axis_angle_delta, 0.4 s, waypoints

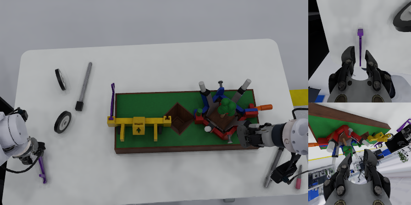R 374 -192 216, 30 49 -82, -37 85 37, 30. L 396 432 54, 4 1 -100, 24 -97 0, 27. Camera 139 72 1019, 39 -2 -92, -6 -100 0

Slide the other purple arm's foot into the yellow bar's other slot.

right position: 0.0 0.0 0.0; gripper: 3.1
left position: 0.1 0.0 -3.0; rotation: -0.15 -0.71 -0.69 0.1; gripper: 2.7
